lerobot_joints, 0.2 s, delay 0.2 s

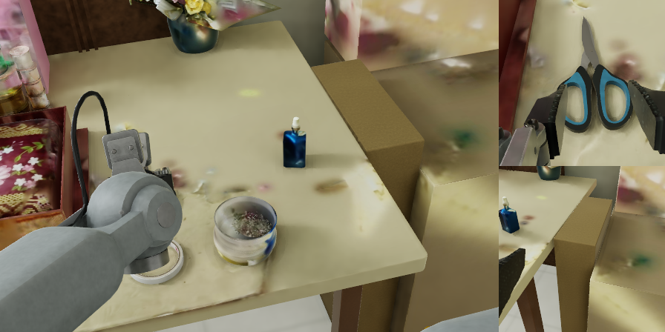R joints -99 63 74 134 40 -31 -25, 423 -338 218, 94 23 -24, 24 -97 3, 100. L joints -1 -30 49 -105 -95 14 -44, 651 257 104, 83 -1 -56, -2 -100 0, 43. Camera -58 227 696, 75 -15 -64, -24 -97 -5
{"right_j1.pos": -99.4, "right_j2.pos": 63.1, "right_j3.pos": 73.7, "right_j4.pos": 133.9, "right_j5.pos": 39.6, "right_j6.pos": -30.5, "right_j7.pos": -25.3, "right_grip.pos": 100, "left_j1.pos": -0.8, "left_j2.pos": -30.1, "left_j3.pos": 49.1, "left_j4.pos": -105.2, "left_j5.pos": -95.1, "left_j6.pos": 14.2, "left_j7.pos": -44.1, "left_grip.pos": 43}

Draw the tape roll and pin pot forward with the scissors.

{"done": true}
